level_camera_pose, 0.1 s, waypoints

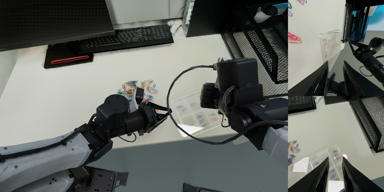R 187 445 229, 8 77 63, 99 0 -13, 34. L 33 467 163, 86 38 32, 35 -92 16, 37. Camera 553, -7 89 44, 100 7 0
R547611307508577563599500487034 L508617291586538532535408516037

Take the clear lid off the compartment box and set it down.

R547611307509578562599500487034 L506623296581546535542411520038
